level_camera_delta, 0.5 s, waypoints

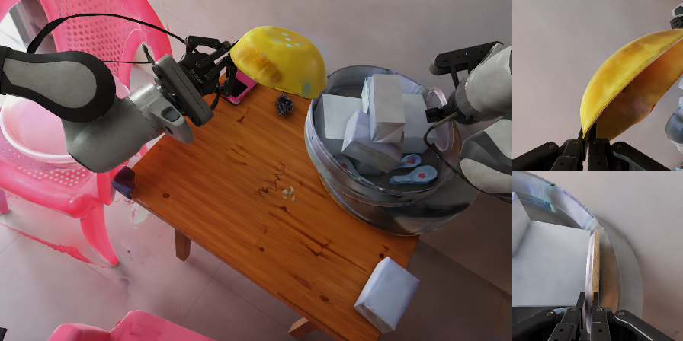R 518 609 526, 28 85 45, 93 -36 10, 10. L 51 520 569, 73 -26 63, 64 60 -49, 5. Camera 864, 14 86 50, 99 -16 0

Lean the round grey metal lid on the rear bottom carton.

R501498501500500501527 L500500500500500500495
